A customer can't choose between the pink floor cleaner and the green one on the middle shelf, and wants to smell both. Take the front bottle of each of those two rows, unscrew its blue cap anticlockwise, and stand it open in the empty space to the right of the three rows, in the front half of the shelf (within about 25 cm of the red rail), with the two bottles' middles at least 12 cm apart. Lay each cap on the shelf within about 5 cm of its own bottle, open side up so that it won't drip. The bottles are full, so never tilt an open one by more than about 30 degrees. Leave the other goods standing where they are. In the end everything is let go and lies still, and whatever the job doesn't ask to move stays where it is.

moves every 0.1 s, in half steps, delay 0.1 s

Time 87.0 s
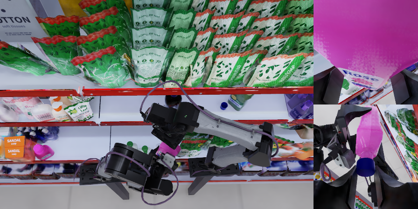C565 R515748327478597507555506583030 L512792331545517588586518452074

R506484494 L502508500498502506490
R508490494498496496490 L506514498496504508490
R512496493498496496490 L510518496496504510490
R512496493498496494490 L512522495495506514490
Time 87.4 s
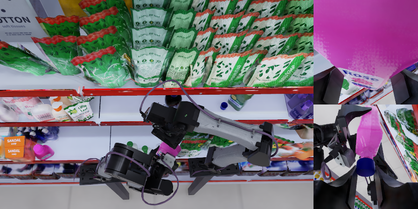C565 R515747327478597507555506583030 L513792330545517588586517452074

R514498493496496494490 L510528495493506516490
R514500493498496494490 L504530498495506518490
R514500495498496494490 L498528500495506516490
R512498495498496494490 L494526502497504514490
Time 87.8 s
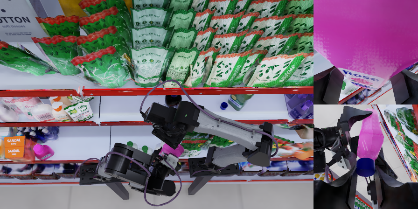C565 R515747327479597507555506583030 L515793329547519586585517450074

R514500495498496494490 L492524502497504514490
R512498495498496494490 L492524504497502514490
R512498495498496494490 L492524504497502514490
R512498495498496494490 L492522504499502514490
